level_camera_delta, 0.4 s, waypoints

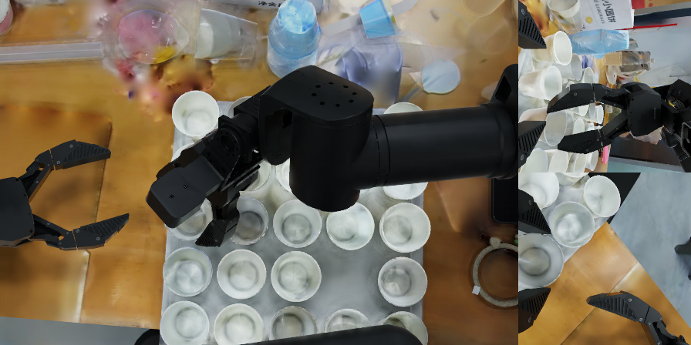R -98 972 118, -35 88 -32, -67 0 74, 67. L -186 952 161, 92 24 30, 31 0 -95, 85. Camera 1060, 0 98 18, 100 0 0

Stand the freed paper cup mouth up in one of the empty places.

R500515500500500500494 L500500500500500500501
